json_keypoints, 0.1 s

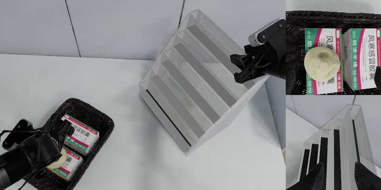R 388 -267 406, 69 38 -61, 56 -82 12, 40. L 216 220 190, 34 21 -92, 84 -51 19, 100. Camera -20 -7 897, 50 -3 -86, 1 -100 4
{"right": {"points": [305.1, -313.3, 478.6, 371.8, -242.8, 401.9, 405.1, -291.9, 409.1]}, "left": {"points": [175.2, 195.0, 300.5, 265.8, 189.2, 201.8, 165.6, 250.6, 178.8]}}

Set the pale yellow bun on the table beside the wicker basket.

{"right": {"points": [305.1, -313.3, 478.6, 371.9, -242.8, 402.0, 405.0, -291.8, 409.0]}, "left": {"points": [171.1, 197.2, 300.2, 261.9, 195.0, 201.5, 160.5, 254.9, 179.5]}}
